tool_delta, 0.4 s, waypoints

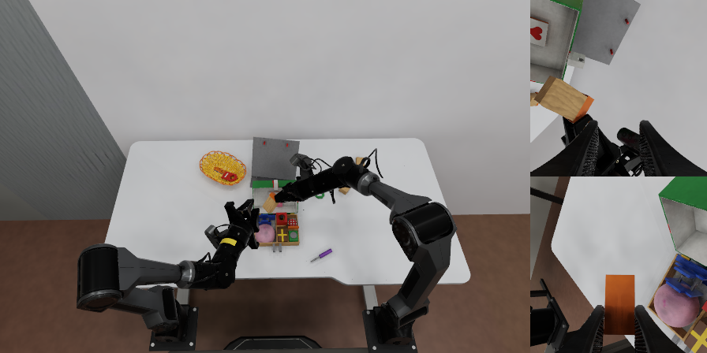R 44 829 460, -78 63 -1, 58 72 39, 17. L -36 788 408, 32 25 91, -40 -84 37, 28. Camera 1027, 0 84 54, 100 0 0

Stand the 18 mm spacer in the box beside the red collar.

R485568499481474406485 L501501500500500500501
